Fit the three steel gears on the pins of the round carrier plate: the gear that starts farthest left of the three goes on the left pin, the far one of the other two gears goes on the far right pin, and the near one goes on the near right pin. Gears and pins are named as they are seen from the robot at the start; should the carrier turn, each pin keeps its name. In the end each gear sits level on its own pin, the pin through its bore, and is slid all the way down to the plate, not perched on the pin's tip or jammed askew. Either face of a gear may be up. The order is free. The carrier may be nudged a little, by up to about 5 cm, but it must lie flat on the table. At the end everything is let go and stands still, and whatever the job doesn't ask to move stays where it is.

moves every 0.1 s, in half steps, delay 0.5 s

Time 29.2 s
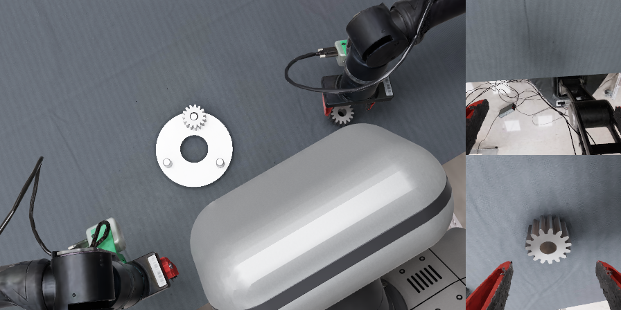C581 R548744312503598481599500513062 L465710238512599493590492543099

R495516497
R496512495
R497506498498502499460
R497504498498502499460
R496502500500500500460
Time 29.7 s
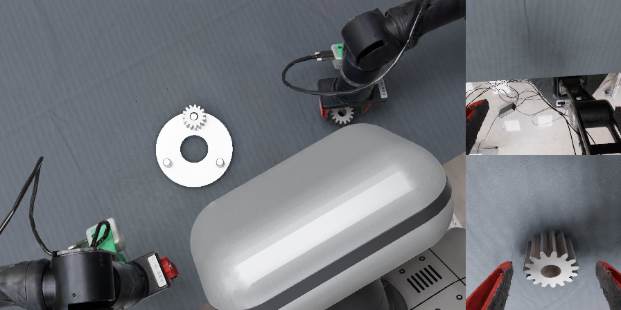C581 R547750312503598480599500513062 L465710238512599493590492543099

R497500498500500500460
R497500498500500500460
R497500498500500500460
R497490498
R497476498
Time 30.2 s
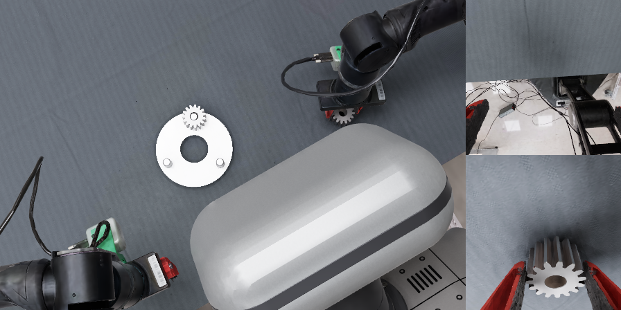C581 R547752312502598480599500512041 L465710238512599493590492543099

R497468501
R497462505
R498462508
R498462508
R501462510
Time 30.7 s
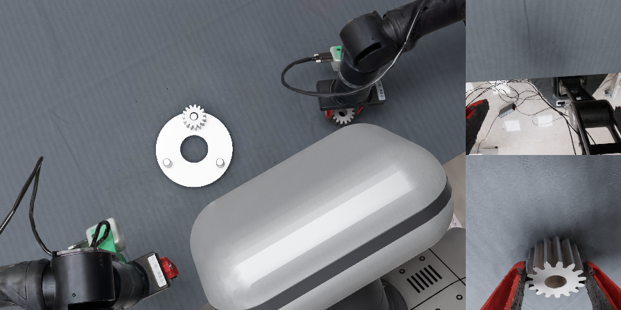C581 R547751312503598479599500511041 L465710238512599493590492543099

R501466510
R501478510
R501488510
R502492508
R501494505
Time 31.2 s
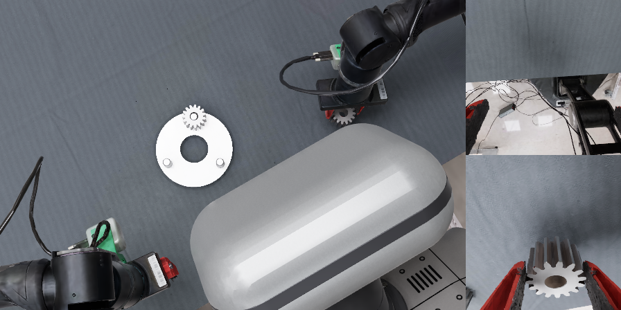C581 R546744310503598479599500512041 L465710238512599493590492543099

R501494505
R501494505
R502496504
R501498503
hold
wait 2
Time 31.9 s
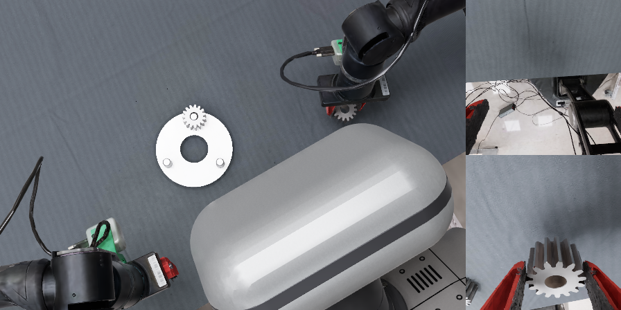C581 R546741311502598479599500512041 L465710238512599493590492543099

R489502498
R456506496
R410510487
R360510470
R329506448498492503490
R318500427497492505490
R321492410498492503490
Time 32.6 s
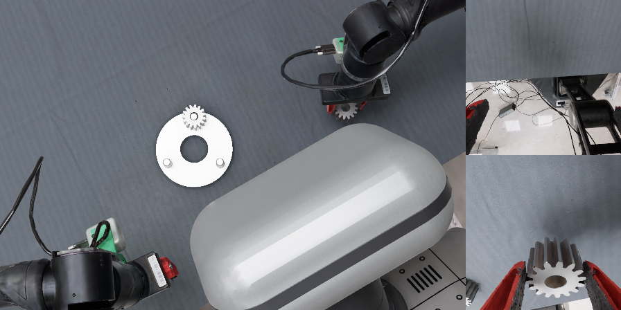C581 R546741312503598480599499511041 L465710238512599493590492543099

R343484405498490503490
R375482409498490503490
R418486434499492502490
R460492465501494503490
R484496484
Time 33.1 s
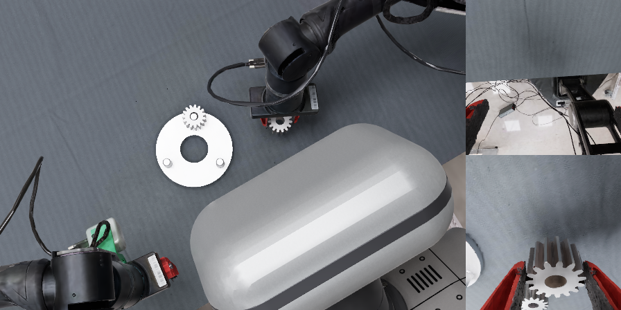C581 R515743305503598480600499508041 L465710238512599493590492543099

R495500497
R496500500
hold
hold
R495504497
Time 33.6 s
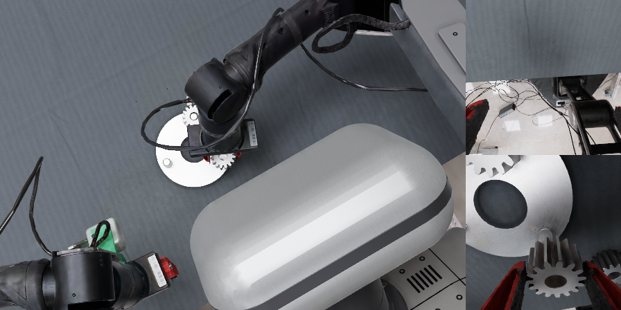C581 R494741291503598479599500512041 L465710238512599493590492543099

R492510491
R493512484
R496510484
R498506487
R500504493
R500502493
R500502493
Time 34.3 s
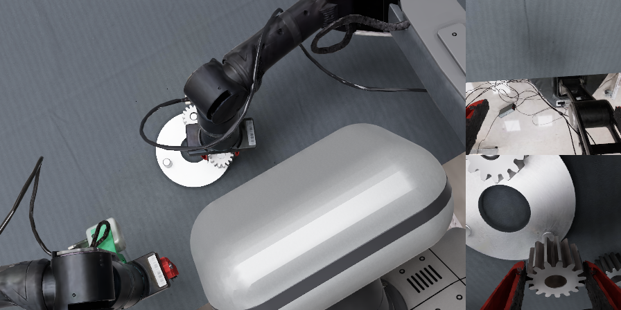C581 R493741291502598480599501512041 L465710238512599493590492543099

R499502495
R499502495
R500502496
hold
hold
hold
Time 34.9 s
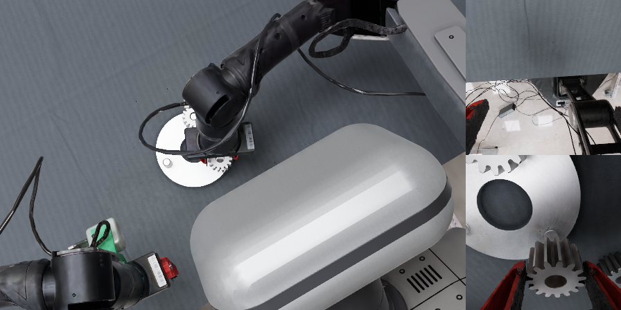C581 R493742290502598480599500512041 L465710238512599493590492543099

hold
R499502502
R499504502
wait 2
R500504500
R500506500
R500506500
R500504500
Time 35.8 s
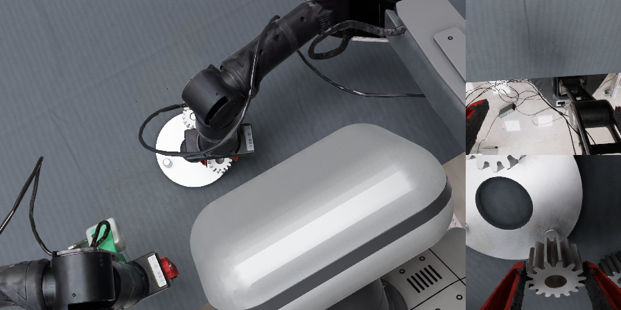C581 R493743289502598480599500512041 L465710238512599493590492543099

R500504500
R500506500
R500506500
R500506500
hold
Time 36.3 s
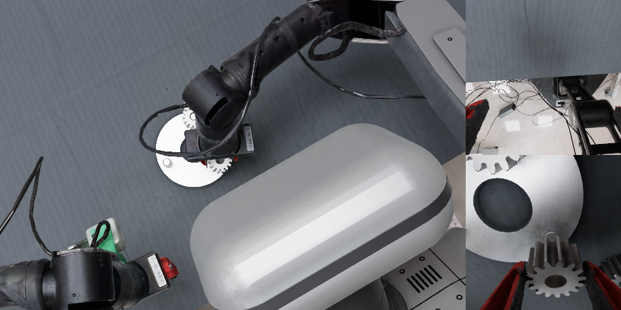C581 R493744289502598480599500512041 L465710238512599493590492543099

hold
hold
hold
R500508500
R500518500
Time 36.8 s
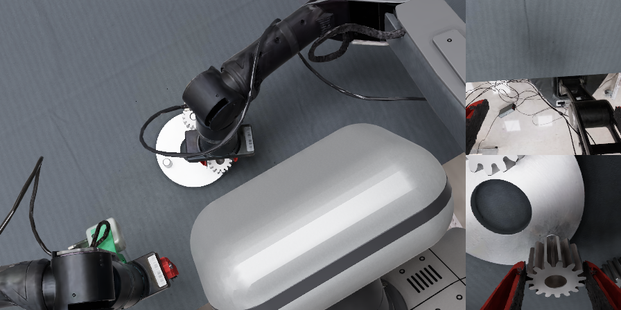C581 R493745289502598480599500512041 L465710238512599493590492543099

R500522500
R500520500
R501514498
R501510498
R501506498
hold
R500502500498500499523
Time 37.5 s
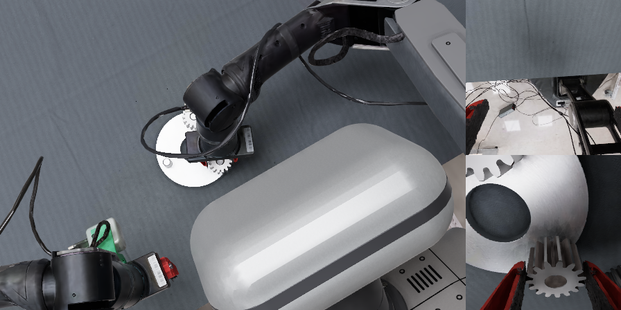C581 R493748290502598480599500512041 L465710238512599493590492543099

R500502500498500499523
R500500500500500500519
hold
hold
hold
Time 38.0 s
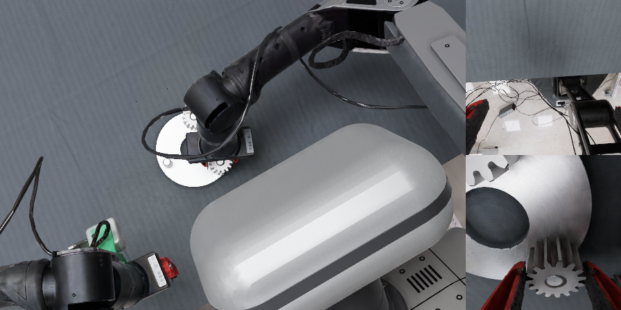C581 R493750290502598480599500513042 L465710238512599493590492543099

hold
R500488500
R502476501
R500468504
R499474506
R499474506502502501536
R500472504500502500536
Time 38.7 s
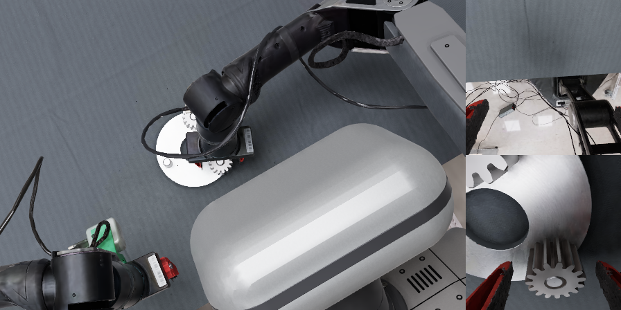C581 R493750290503598479599500512062 L465710238512599493590492543099

R500476504500500500522
R499486506
R500494504
hold
hold
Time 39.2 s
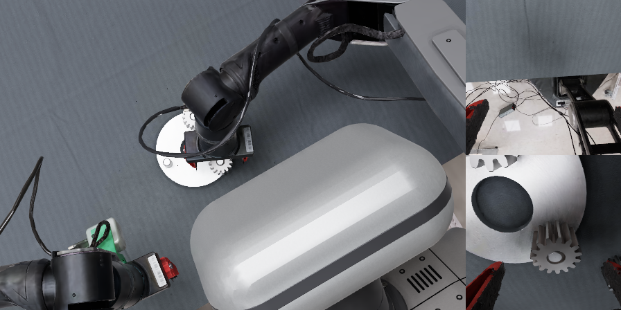C581 R493744289503598479599500512085 L465710238512599493590492543099

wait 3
R510498510
R535492536
R567484571501500498500
R600474599
R622462612504504498500
R634454607504506498500
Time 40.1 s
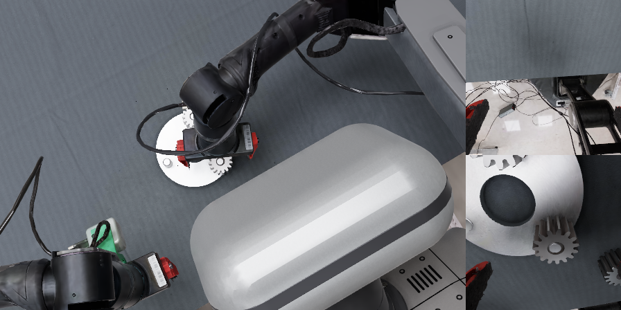C581 R493741289503598479599500512097 L465710238512599493590492543099

R633452593503508499500
R622454573502508501500
R599462553502506501500
R564474533502506501500
R529488517
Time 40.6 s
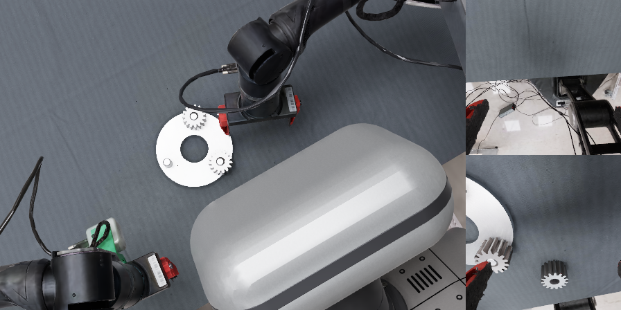C581 R512735305505598479599499516097 L465710238512599493590492543099

R508496507
hold
hold
hold
L503504506500496500500
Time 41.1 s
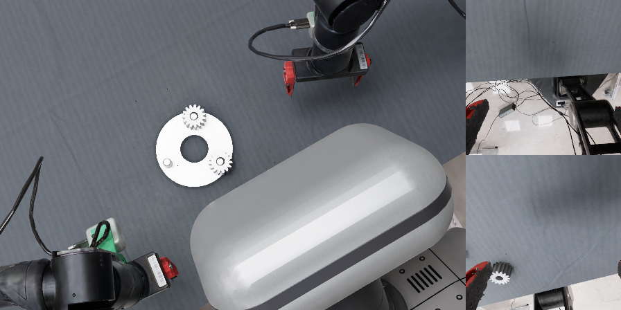C581 R535726317504598479599499512097 L465710238512599493590492543099

L514514529498488499500
L532530557498478496500
L554546582494468494500
L577560595492462493500
L598570603492458493500
L616576599491454492500
L631578589488454493500
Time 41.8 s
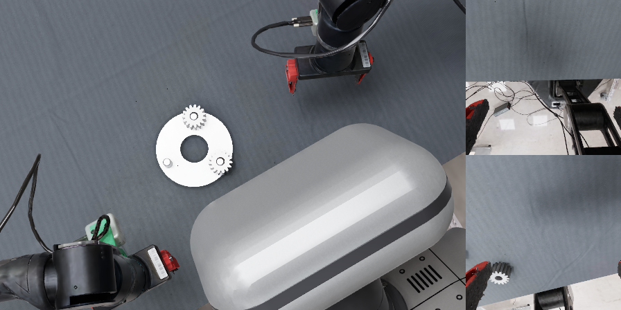C581 R535726318503598479599499512097 L466711242512599493587492549099

L638574577488456493500
L638564561488460493500
L625552544490468494500
L602538531494476494500
L566520517496486495500
